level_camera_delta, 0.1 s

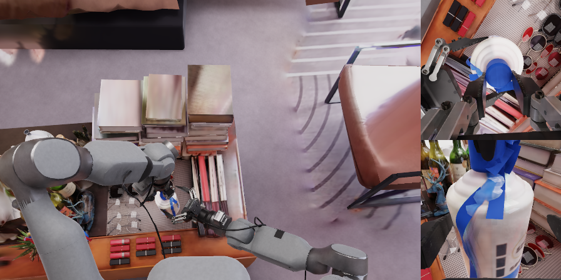R -145 1285 369, -85 20 49, 50 0 87, 100. L -147 1214 362, 0 100 0, -71 0 71, 28. Camera 1480, 1 91 42, 100 -1 0

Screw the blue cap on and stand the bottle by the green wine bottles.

R507497493500499500501 L498497504500497500489
